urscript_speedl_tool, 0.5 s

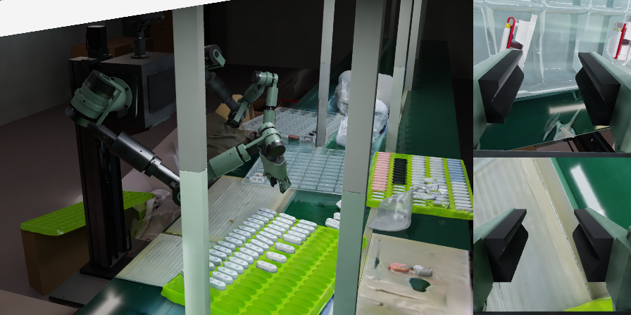R 154 757 1765, 17 82 55, 72 28 -64, 34. L 128 779 2169, -11 94 -32, -25 -33 -91, 39. Camera 846, 0 34 94, 100 0 0

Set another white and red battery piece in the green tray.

speedl(in_tool([0.183, -0.158, 0.196, 0.15, 0.41, -0.84]), a=5) # right
rq_move(134) # right
speedl(in_tool([0.000, 0.000, 0.000, 0.00, 0.00, 0.00]), a=5) # left
rq_move(118) # left
